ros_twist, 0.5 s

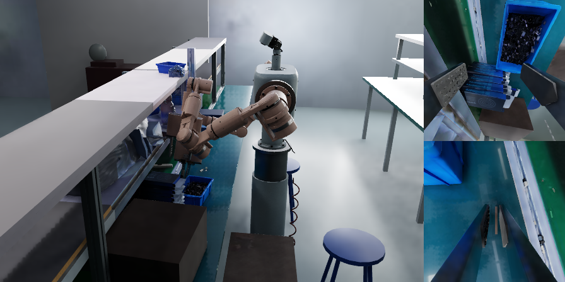R 429 18 21, 10 49 -87, 98 -20 0, 14. L 407 186 212, 14 15 -98, -99 4 -13, 82. Camera 41 1769 873, 13 -93 -34, -99 -14 0

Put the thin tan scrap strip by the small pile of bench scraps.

right_twist: {linear: {x: 0.000, y: 0.002, z: -0.004}, angular: {x: 0.00, y: 0.00, z: 0.00}}
right_gripper: {position: 0.014}
left_twist: {linear: {x: 0.000, y: 0.000, z: 0.000}, angular: {x: 0.00, y: 0.00, z: 0.00}}
left_gripper: {position: 0.082}
